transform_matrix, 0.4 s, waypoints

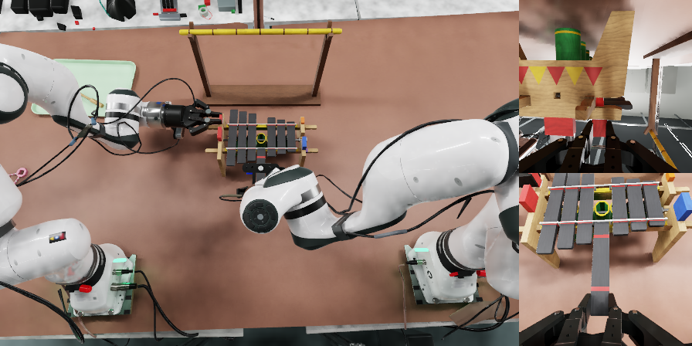R 201 21 137, 45 -1 -89, -4 -100 -1, 27. L 448 152 149, -10 -100 0, 100 -10 0, 20. Camera -90 16 1039, 36 1 -93, -3 -100 -2
right matrix: 0.893 -0.037 0.449 0.201 -0.037 -0.999 -0.009 0.021 0.449 -0.009 -0.894 0.137; gripper: 0.027
left matrix: 0.000 0.995 -0.097 0.448 0.004 -0.097 -0.995 0.152 -1.000 -0.001 -0.004 0.149; gripper: 0.020

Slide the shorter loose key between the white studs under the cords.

right matrix: 0.889 -0.036 0.457 0.201 -0.044 -0.999 0.007 0.020 0.456 -0.027 -0.889 0.138; gripper: 0.000
left matrix: -0.007 0.995 -0.098 0.447 0.002 -0.098 -0.995 0.152 -1.000 -0.008 -0.001 0.149; gripper: 0.000
